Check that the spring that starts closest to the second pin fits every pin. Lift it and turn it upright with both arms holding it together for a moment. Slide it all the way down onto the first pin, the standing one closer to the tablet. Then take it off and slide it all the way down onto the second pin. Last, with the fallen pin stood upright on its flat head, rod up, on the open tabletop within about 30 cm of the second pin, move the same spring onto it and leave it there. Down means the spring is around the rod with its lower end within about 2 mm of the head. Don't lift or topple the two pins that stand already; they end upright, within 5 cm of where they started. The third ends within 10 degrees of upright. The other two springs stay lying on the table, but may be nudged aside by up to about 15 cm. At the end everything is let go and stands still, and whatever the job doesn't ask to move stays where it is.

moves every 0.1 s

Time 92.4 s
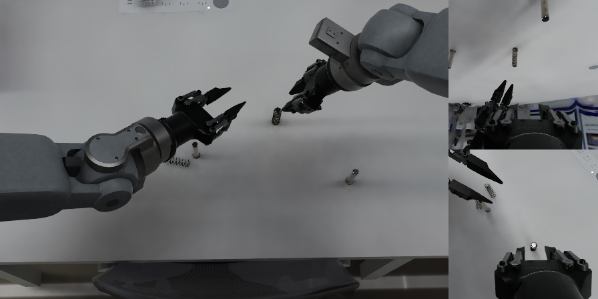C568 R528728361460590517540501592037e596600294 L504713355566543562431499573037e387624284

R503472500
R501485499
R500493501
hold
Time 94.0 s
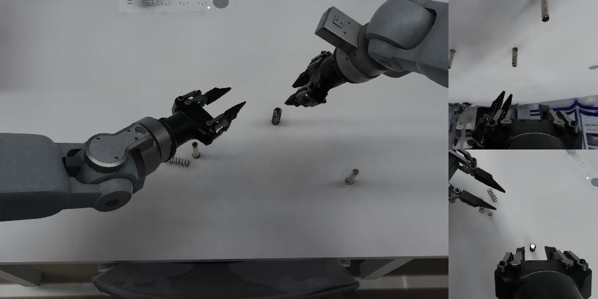C568 R529723360460590517540501592037e598596292 L504713355566543562431499573037e387624284

done
